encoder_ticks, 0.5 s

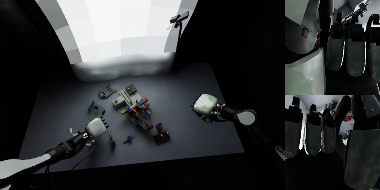R joints -15 -20 52 -121 30 44, 355 -313 196, -39 44 -81, -84 -53 12, 7, tips 51 89 62, 56 59 68, 21 75 0, 32 74 -16, 44 72 -32. L joints 63 -48 57 13 -39 82, 396 252 50, -1 -3 -100, 61 -79 2, 18, tips 37 -94 66, 39 -54 73, 15 -76 5, 30 -74 -7, 46 -73 -20. Camera 135 9 953, 45 -5 -89, -11 -99 0
1874,1816,2639,673,2393,2553,7,51,89,62,56,59,68,21,75,0,32,74,-16,44,72,-32,2768,1506,2698,2201,1607,2985,18,37,-94,66,39,-54,73,15,-76,5,30,-74,-7,46,-73,-20

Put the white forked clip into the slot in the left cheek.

1874,1816,2639,673,2393,2553,5,51,89,62,56,59,68,21,75,0,32,74,-16,44,72,-32,2709,1472,2701,2003,1514,2836,0,37,-94,66,39,-54,73,16,-76,5,30,-74,-7,46,-73,-20
